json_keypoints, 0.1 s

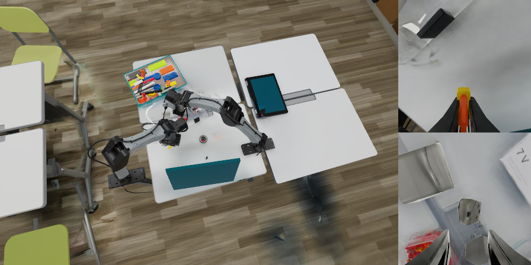R 334 29 42, 20 21 -95, 88 -46 9, 40. L 124 99 82, -5 2 -100, -39 -92 1, 11. Camera -166 31 1160, 28 -9 -96, -23 -97 2
{"right": {"points": [309.8, 2.9, 156.4, 307.8, 42.4, 39.2, 361.0, 14.9, 44.4]}, "left": {"points": [130.7, 97.6, 202.2, 118.5, 85.3, 82.5, 130.3, 113.6, 82.3]}}

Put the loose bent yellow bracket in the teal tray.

{"right": {"points": [283.6, -12.0, 187.1, 281.3, 30.3, 70.8, 330.7, -5.0, 72.9]}, "left": {"points": [151.7, 188.4, 227.6, 156.4, 175.8, 107.7, 167.6, 199.4, 108.5]}}
